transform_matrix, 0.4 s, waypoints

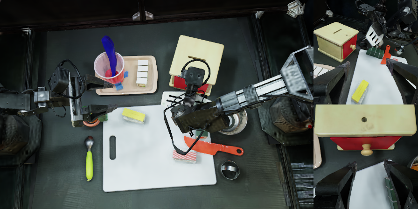R 75 -136 88, 60 -22 -77, -33 -94 2, 44. L 44 95 214, 10 -98 -19, -97 -14 22, 62. Camera -206 -20 882, 31 -1 -95, -7 -100 -1
right matrix: 0.732 -0.327 0.597 0.075 -0.239 -0.945 -0.224 -0.136 0.638 0.021 -0.770 0.088; gripper: 0.044
left matrix: 0.241 -0.965 0.101 0.044 -0.165 -0.143 -0.976 0.095 0.957 0.218 -0.194 0.214; gripper: 0.062

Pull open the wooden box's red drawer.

right matrix: 0.730 -0.339 0.594 0.103 -0.250 -0.941 -0.230 -0.141 0.636 0.020 -0.771 0.063
left matrix: 0.240 -0.965 0.101 0.044 -0.165 -0.143 -0.976 0.095 0.957 0.218 -0.193 0.214
